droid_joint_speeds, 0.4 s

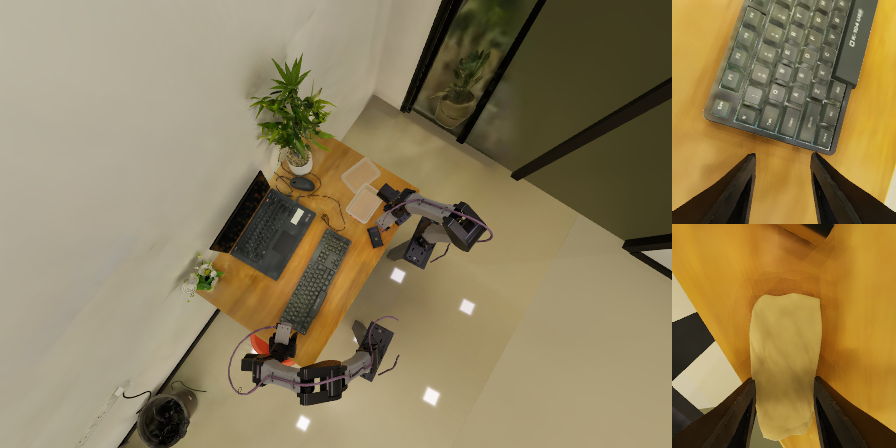R joints -14 76 29 -46 1 -83, 149 -293 27, -5 -1 -100, 93 -37 -5, 42. L joints 28 121 79 -65 25 101, 312 337 44, -1 -50 -87, -93 -31 19, 41. Camera 259 74 1307, 8 -17 -98, -89 -46 1

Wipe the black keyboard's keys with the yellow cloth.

[0.00, 0.09, -0.07, 0.15, 0.00, 0.01, 0.62, -0.03, -0.01, 0.02, 0.05, -0.08, 0.24, 0.46]
